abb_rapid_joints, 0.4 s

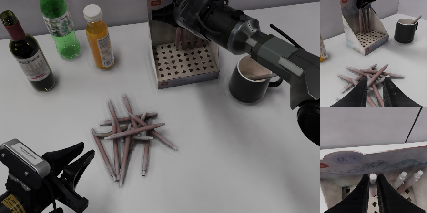R joints 31 129 -109 -36 41 53, 550 -83 171, 73 0 -69, -3 -100 -3, 9. L joints -13 67 -8 47 -44 -25, 238 144 170, 68 -66 -32, -70 -72 0, 18. Camera 13 38 697, 49 -7 -87, -13 -99 0
T_ROB_R: MoveAbsJ [31.2,128.6,-109.4,-36.4,40.7,53.0], vmax, fine, tool0;
T_ROB_R: g_MoveTo 8.6;
T_ROB_L: MoveAbsJ [-12.5,67.3,-7.8,46.6,-44.1,-25.0], vmax, fine, tool0;
T_ROB_L: g_MoveTo 17.9;

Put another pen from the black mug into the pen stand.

T_ROB_R: MoveAbsJ [30.9,128.7,-107.9,-37.3,39.4,54.0], vmax, fine, tool0;
T_ROB_R: g_MoveTo 0.0;
T_ROB_L: g_MoveTo 17.4;
